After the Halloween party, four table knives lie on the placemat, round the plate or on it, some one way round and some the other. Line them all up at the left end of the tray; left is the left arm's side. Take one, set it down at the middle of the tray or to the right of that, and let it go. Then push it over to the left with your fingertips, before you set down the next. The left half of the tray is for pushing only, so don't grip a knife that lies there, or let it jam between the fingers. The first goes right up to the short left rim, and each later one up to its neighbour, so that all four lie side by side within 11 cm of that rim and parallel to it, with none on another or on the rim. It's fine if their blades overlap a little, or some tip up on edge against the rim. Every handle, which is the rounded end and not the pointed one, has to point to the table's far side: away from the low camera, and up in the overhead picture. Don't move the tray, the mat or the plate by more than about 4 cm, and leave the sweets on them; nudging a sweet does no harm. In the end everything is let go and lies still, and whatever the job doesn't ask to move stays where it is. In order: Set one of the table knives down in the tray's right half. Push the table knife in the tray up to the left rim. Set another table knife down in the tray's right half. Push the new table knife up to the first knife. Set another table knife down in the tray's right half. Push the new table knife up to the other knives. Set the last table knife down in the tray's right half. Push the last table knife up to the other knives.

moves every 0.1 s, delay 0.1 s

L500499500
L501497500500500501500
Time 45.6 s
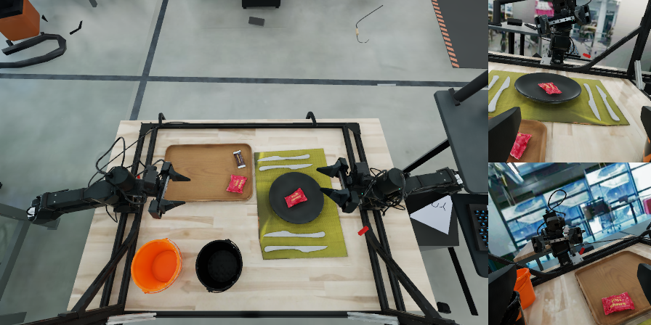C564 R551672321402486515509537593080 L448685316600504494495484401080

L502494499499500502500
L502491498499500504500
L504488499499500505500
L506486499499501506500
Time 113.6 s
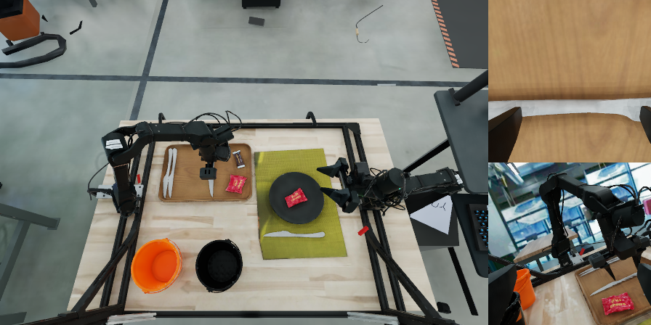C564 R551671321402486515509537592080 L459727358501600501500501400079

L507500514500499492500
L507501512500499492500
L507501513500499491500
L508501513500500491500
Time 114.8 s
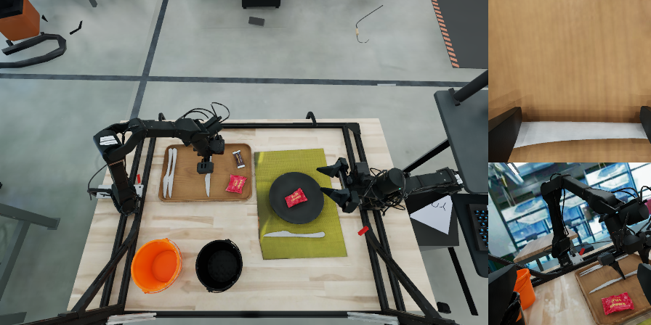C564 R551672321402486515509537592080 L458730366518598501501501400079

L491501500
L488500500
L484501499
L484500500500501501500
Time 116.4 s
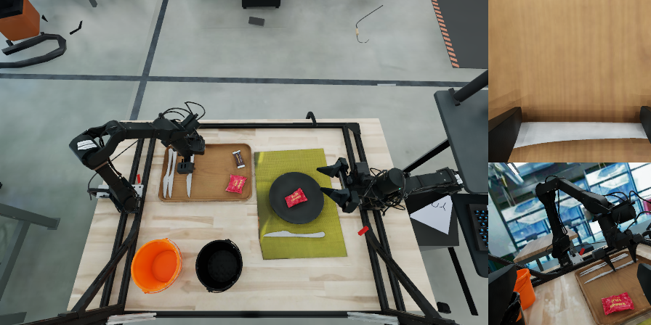C564 R551672321402486515509537592080 L438730366518598501500501400079

L485500500501500500500
L491500499
L491500500
L488500500
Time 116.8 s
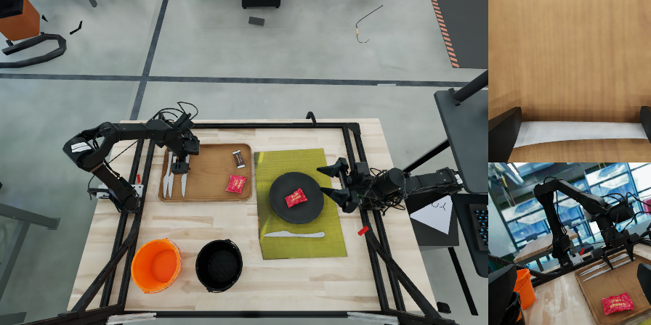C564 R551671321402486515509537592080 L434730366518598501500501400079

L486501500
L488500500
L489501499
L490500500
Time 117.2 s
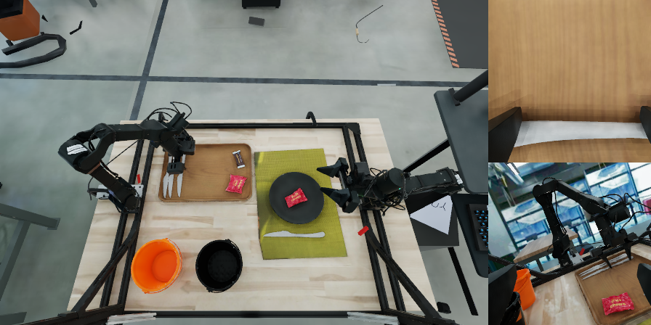C564 R551671321402486515509537592080 L429730366518598501500501400079

L491500500
L493500500
L494500500
L495501499
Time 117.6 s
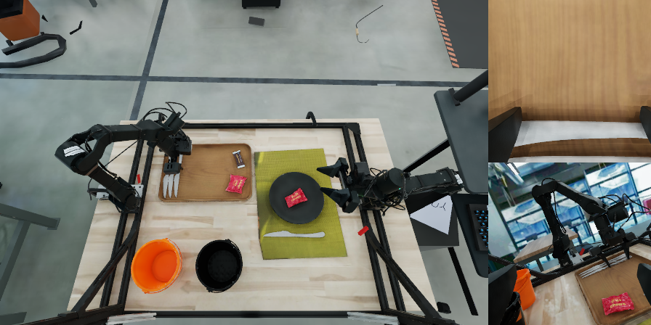C564 R551671321402486515509537592080 L426730366518598501500501400079

L497500499
L500497499
L502494500
L505490500
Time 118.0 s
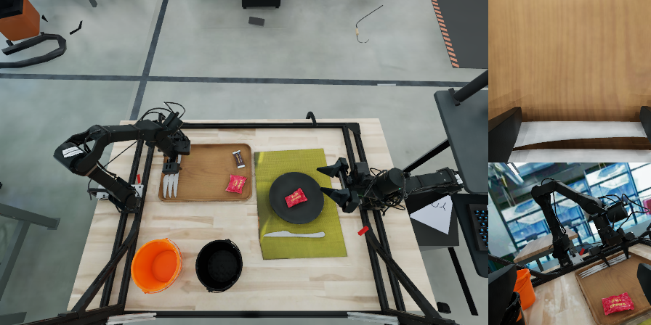C564 R551671321402486515509537592080 L425729365518598501500501400079

L506487500
L506488501
L503494501
hold
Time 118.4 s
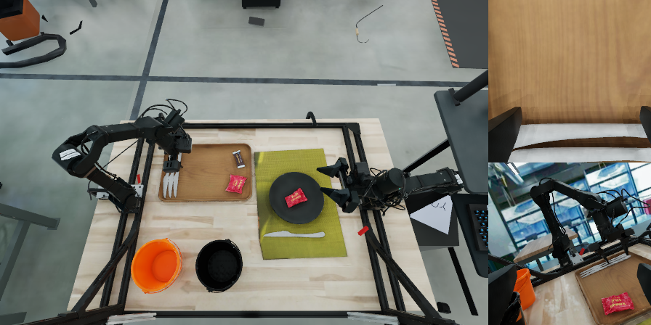C564 R551672321402486515509537592080 L427725365518598501500501400079

hold
hold
L504499501
L515497505501501500500
L532493510504501499500
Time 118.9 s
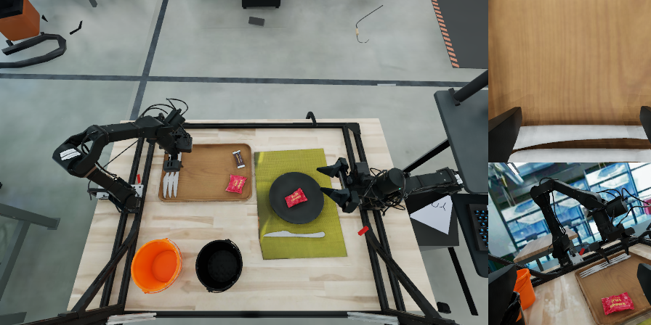C564 R551672321402486515509537592080 L429725366518598501500502400079

L550491510505500497500
L568489507506500495500
L583489500506501493500
L596488489506501491500
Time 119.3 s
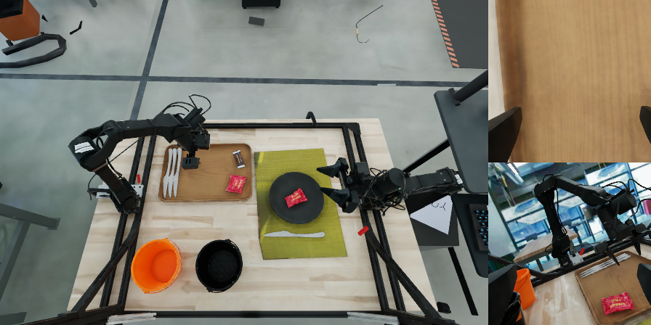C564 R551672321402486515509537592080 L451722369523597508498509400079

L604489474504501489500
L609489455502501487500
L608490437500501485500
L602491421498501484500
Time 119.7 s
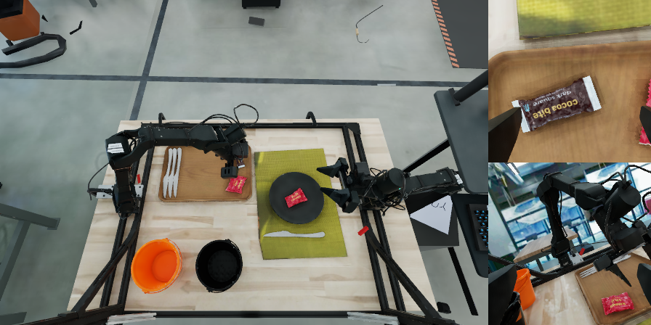C564 R551672321402486515509537592080 L498718353540591513499514401079

L590494408496501485500
L576495400494502486500
L561496398492502487500
L545496404492502488500
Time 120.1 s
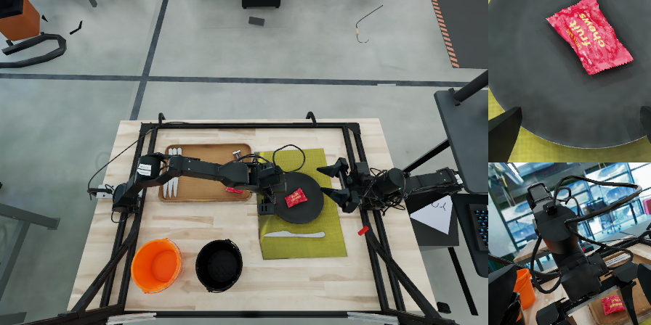C564 R551672321402486515509537592080 L527717319555583507499509400079

L531497418492501491500
L519499438494501494500
L509500463496501496500
L504499486
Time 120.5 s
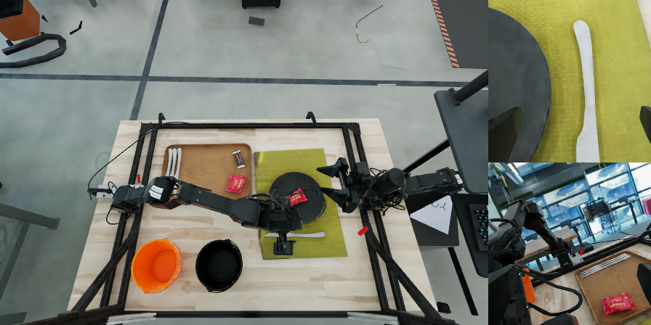C564 R551672321402486515509537592080 L538717289564577499497500400079

L501500498
hold
hold
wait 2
L504505501500499500460
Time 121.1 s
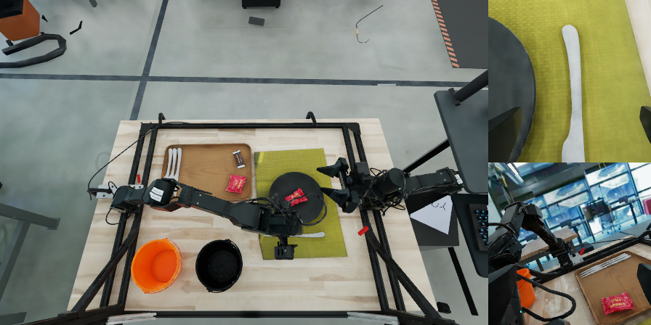C564 R551672321402486515509537592080 L539717287565576498497500400079

L508508500500499500460
L509510500500499501460
L509508499500499500478
L508507500500499500490
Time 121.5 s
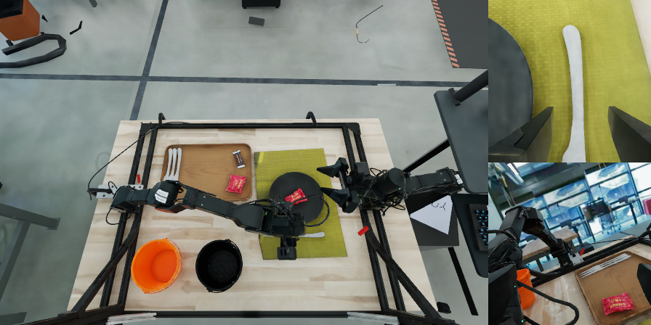C564 R551671321402486515509537592080 L542720287565576499498500400028

L507505500
L504506500
L502507499
L502506498
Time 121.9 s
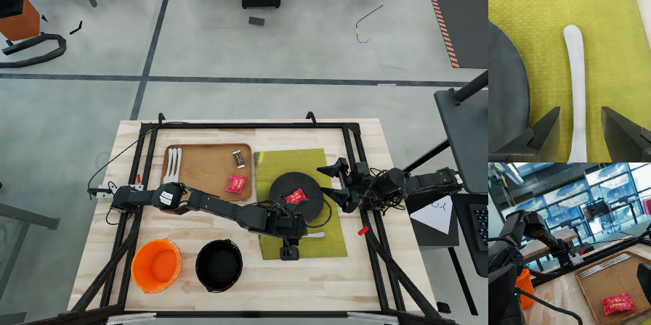C564 R551671321402486515509537592080 L544723287565576499499500400026

L501506500
L501506500
L501506500
L501505500
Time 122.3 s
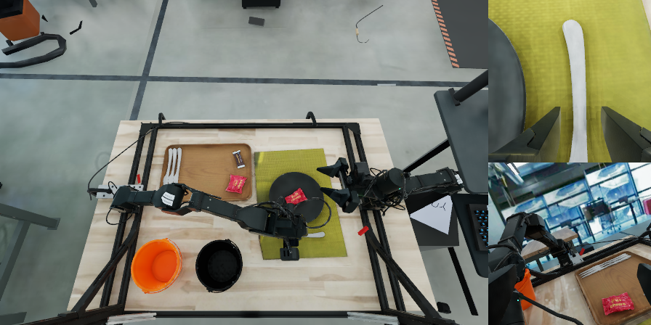C564 R551671321402486515509537592080 L544725287565576499499500400026

L502504499
L501505499
L501504498
L501504499
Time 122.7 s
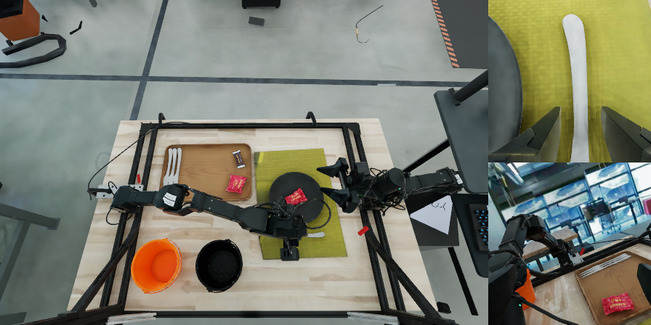C564 R551671321402486515509537592080 L545727287565576499499500400026

L501505499
L502505499
L501505498
L501504499
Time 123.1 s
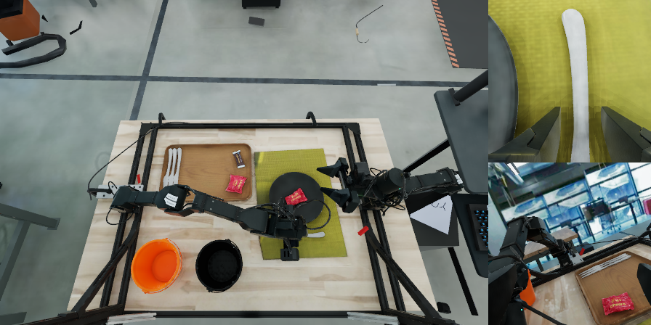C564 R551671321402486515509537592080 L545729287565576499499500400026

hold
hold
hold
hold
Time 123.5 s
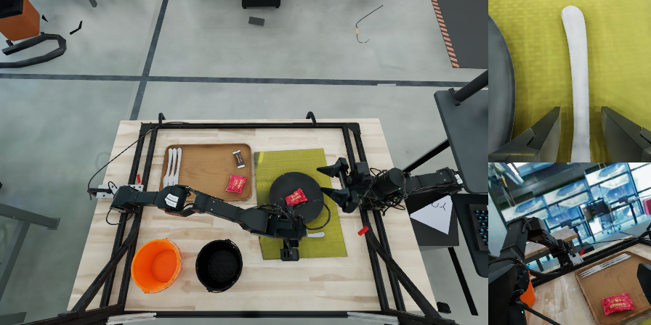C564 R551671321402486515509537592080 L545730287565576499499500400026

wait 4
L500500500500500500474
L500500500500500500474
L500500500500500500486
L500501500500500500490
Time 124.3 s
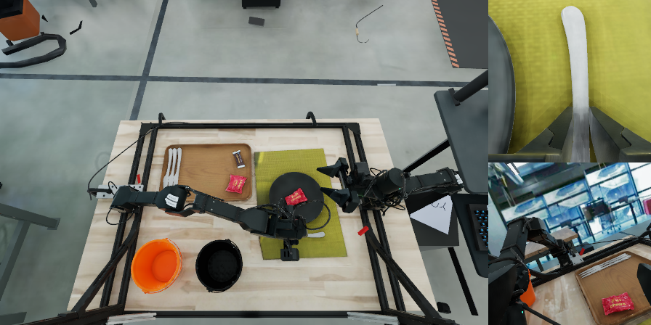C564 R551671321402486515509537592080 L545730287565576499499500400010

L500500499500500500490
L500500499500500500490
L500493500
L499489501
L499483500
L500482500
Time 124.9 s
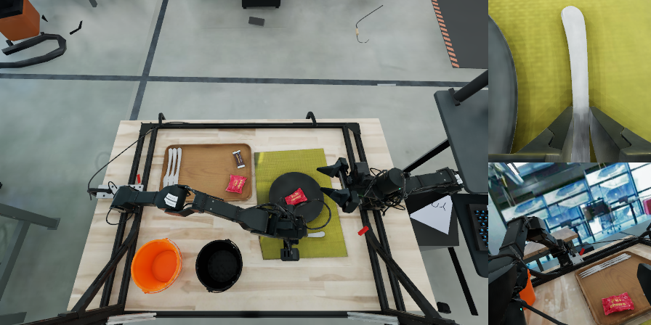C564 R551671321402486515509537592080 L545728287564576499499500400010

L500483500
L500489499
L500496500
hold
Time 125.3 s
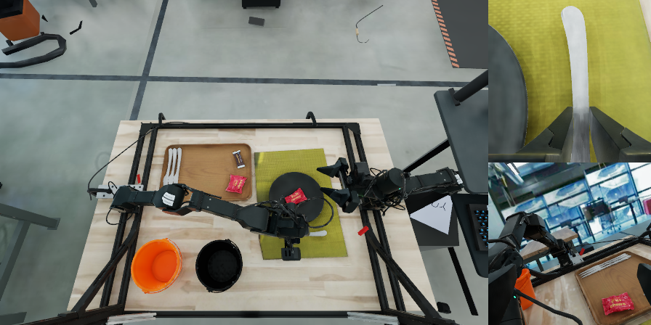C564 R551671321402486515509537592080 L545723287565576499499500400010

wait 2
L496494508500497501490
L483482528498487503490
L465471552496476506490
L448463568495468507490
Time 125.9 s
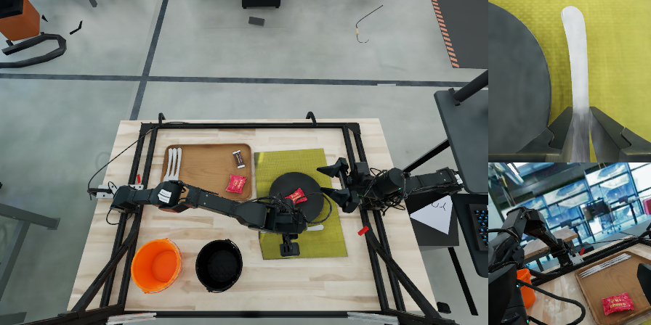C564 R551671321402486515509537592080 L541718294562578505510499401010

L438463569496466506490
L440471557497470504490
L458482536499480503490
L481493514500492501490
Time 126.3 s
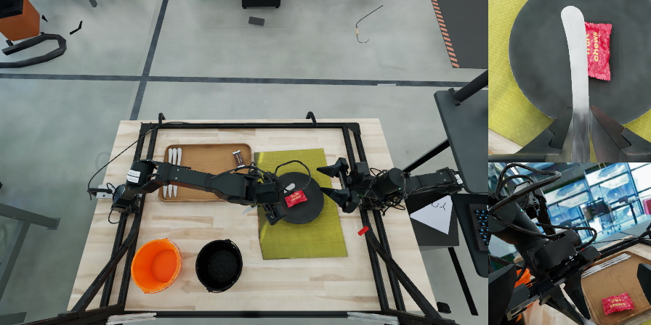C564 R551671321402486515509537592080 L519704319550583526551496414010

L496498502
hold
hold
hold
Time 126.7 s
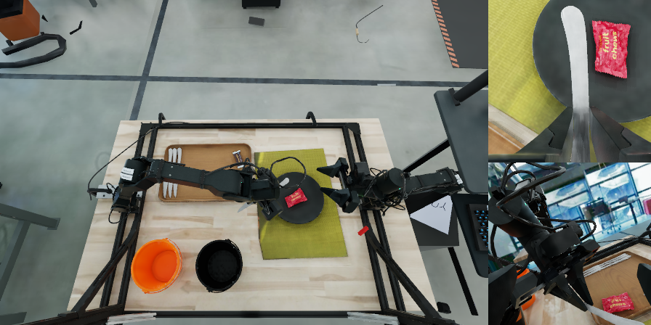C564 R551671321402486515509537592080 L516703320548583528554497416010

hold
L497502505500498501490
L488509516499491501490
L474518530499482502490
L460526541500474502490
L448528549501468501490
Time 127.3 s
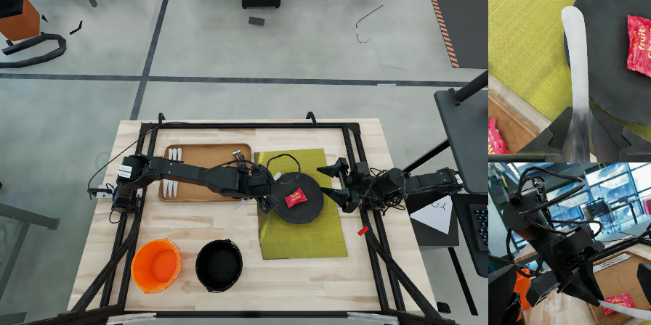C564 R551671321402486515509537592080 L507709331539584537571498429010

L438530551502465501490
L431528550503464500490
L428526544505466499490
L430522537506468498490
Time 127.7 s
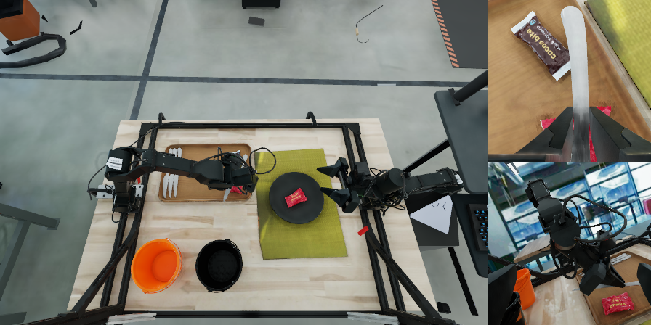C564 R551671321402486515509537592080 L484718348519582554594501465010

L438517528506473498490
L450512519505480498490
L469507511503488499490
L487503505501495499490
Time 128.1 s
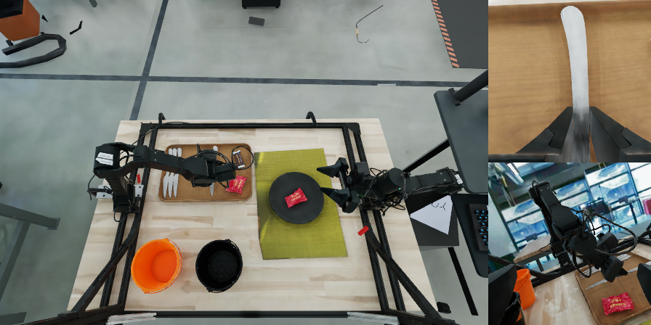C564 R551671321402486515509537592080 L461724358501577563600500498010

L497500501
hold
hold
hold
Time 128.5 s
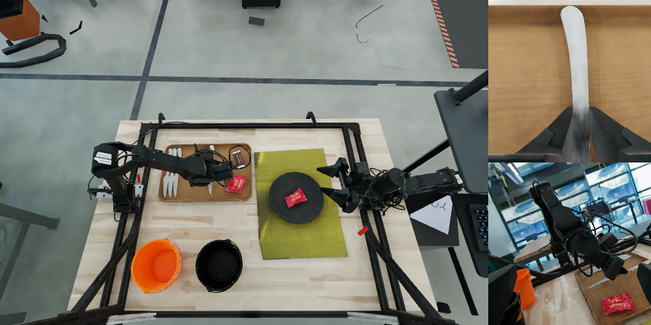C564 R551671321402486515509537592080 L459725359500577564600499501010

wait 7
L500502500
L500505499
L500505500
L501505500
L501505500
L500505500
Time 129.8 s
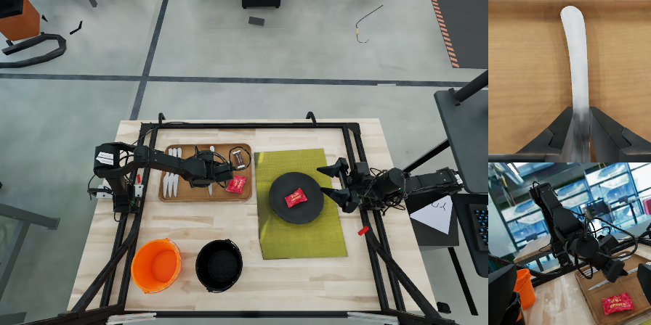C564 R551671321402486515509537592080 L459726358500577564600499501010

L499505500
L500505500
L500505499
L500506499
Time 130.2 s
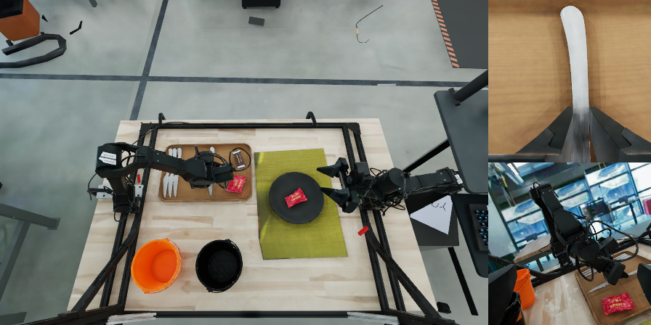C564 R551671321402486515509537592080 L459728358500577564600499501010

L501505500
L501503500
hold
hold
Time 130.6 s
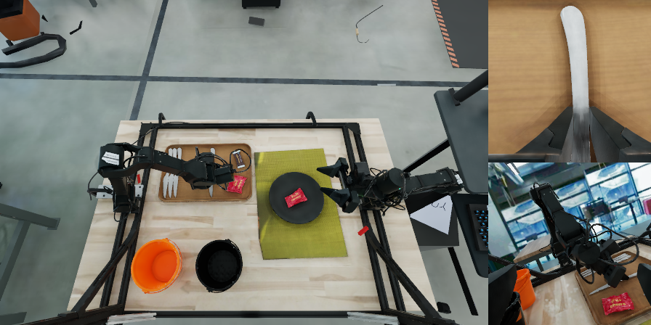C564 R551671321402486515509537592080 L459730358500577564600499501010

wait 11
L500499501492501500540
L499498502484501501540
L500497501480501500540
L499497501481501500540
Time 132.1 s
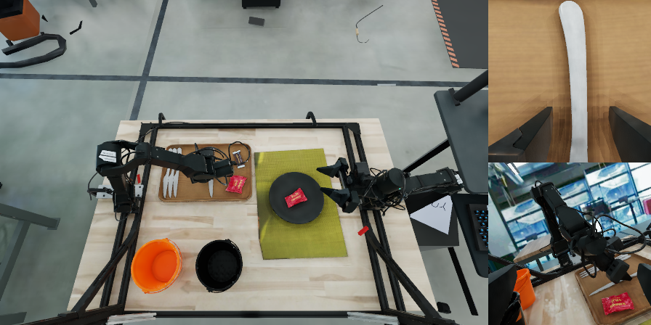C564 R551672321402486515509537592080 L459729359500587550600500501050

L500497501481500500529
L501496501480500500516
L501495501480501499500
L501496501480501499500
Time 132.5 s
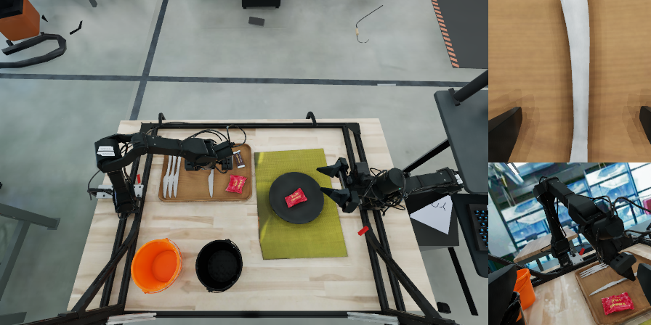C564 R551672321402486515509537592080 L459728359500596528600499502079

L500497501480501500500
L500497501480501500500
L501497500489523501500
L501499500498546501500
